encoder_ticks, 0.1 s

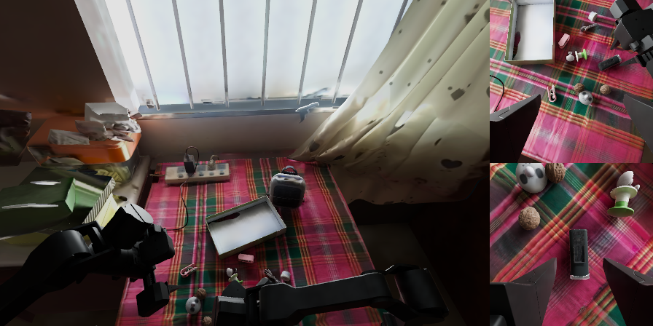R joints 23 107 77 -43 15 41, 71 21 63, 27 26 -93, 68 -73 0, 49. L joints 11 60 71 -71 8 19, 132 180 232, 20 -48 -85, -95 -32 -4, 86. Camera -127 21 830, 70 -4 -71, -6 -100 0
2312,3266,2920,1558,2214,2512,49,2168,2734,2859,1245,2141,2261,86

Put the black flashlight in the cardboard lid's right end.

2311,3266,2920,1558,2214,2512,50,2168,2734,2858,1245,2141,2261,86
